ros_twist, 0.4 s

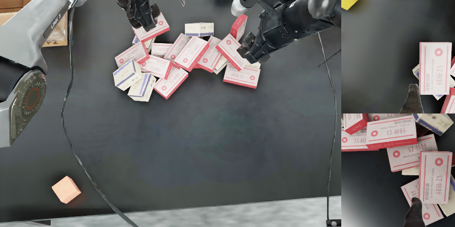R 366 -137 121, 21 37 -91, 72 -69 -11, 56. L 445 64 117, 15 -18 -97, -90 -42 -6, 57. Camera -3 -1 853, 31 3 -95, -3 -100 -4

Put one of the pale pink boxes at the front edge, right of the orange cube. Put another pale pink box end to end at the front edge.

right_twist: {linear: {x: 0.022, y: 0.037, z: -0.118}, angular: {x: 0.01, y: -0.02, z: 0.01}}
right_gripper: {position: 0.055}
left_twist: {linear: {x: 0.019, y: -0.022, z: -0.125}, angular: {x: 0.08, y: 0.14, z: 0.00}}
left_gripper: {position: 0.055}
